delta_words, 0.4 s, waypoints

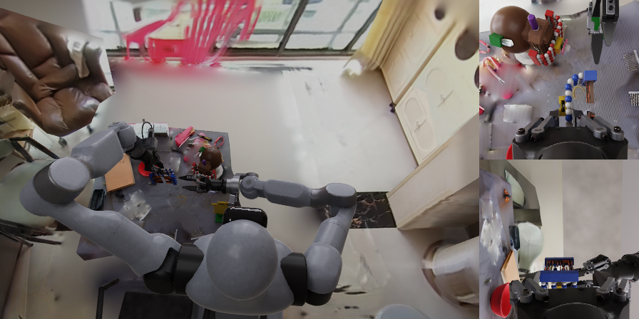R -234 1052 522, -100 0 8, 0 -100 0, 86. L -324 1058 582, 25 96 7, 0 7 -100, 20. Camera 1291, 1 86 52, 100 -1 0

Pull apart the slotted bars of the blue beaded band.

R right 0 tipaway 0 open 1 L left 2 up 11 near 8 cw 3 close 14
